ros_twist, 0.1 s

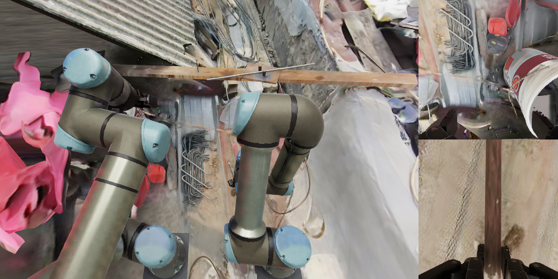R 350 -110 -58, 1 -1 -100, -33 95 -1, 22. L 379 279 515, 49 2 -87, -1 100 2, 88. Camera -119 36 1050, 57 1 -82, 0 -100 -1

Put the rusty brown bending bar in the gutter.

right_twist: {linear: {x: -0.069, y: -0.007, z: -0.042}, angular: {x: 0.00, y: -0.01, z: -0.24}}
right_gripper: {position: 0.000}
left_twist: {linear: {x: 0.000, y: 0.000, z: 0.000}, angular: {x: 0.00, y: 0.00, z: 0.00}}
left_gripper: {position: 0.088}
